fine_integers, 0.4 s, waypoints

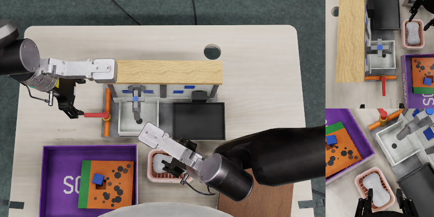R 279 -26 127, 30 36 -88, 85 -52 8, 46. L 404 190 198, 0 -28 -96, -100 1 0, 68. Camera 145 -1 1092, 25 0 -97, -1 -100 0
27897,-2617,12696,-25109,-14418,-6814,4643,40410,19024,19757,20544,-20852,2997,6839

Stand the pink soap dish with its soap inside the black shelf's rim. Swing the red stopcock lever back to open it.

22587,-2487,8888,-21161,-19594,-3941,4744,39427,17847,11238,20900,-21279,2312,6892
